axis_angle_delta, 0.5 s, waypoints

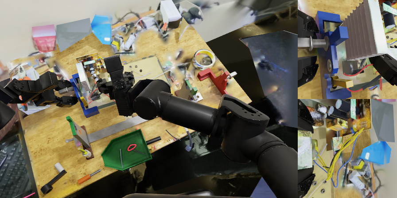R 616 74 59, 75 13 -65, 13 -99 -5, 65. L 590 245 30, 25 -55 -80, -97 -14 -21, 31. Camera 157 24 823, 40 -9 -91, -21 -98 0

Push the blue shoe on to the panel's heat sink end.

right position: 0.0 0.0 0.0; gripper: 2.3
left position: 0.1 -1.4 0.0; rotation: -0.02 -0.02 -1.00 0.5; gripper: 3.2
